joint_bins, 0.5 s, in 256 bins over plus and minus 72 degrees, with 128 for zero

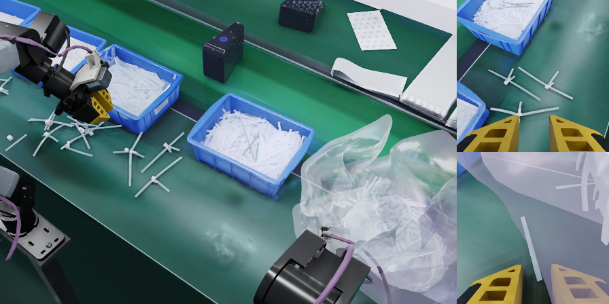R joints 0 97 13 50 -23 -14, 323 -244 12, 76 39 -51, 45 -89 0, 19. L joints 17 67 56 -64 46 69, 242 260 184, 38 -63 -68, -86 -52 0, 20. Camera -191 -387 932, 51 39 -77, 60 -80 0

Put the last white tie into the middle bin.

128 131 128 128 128 128 55 128 128 128 128 128 128 54
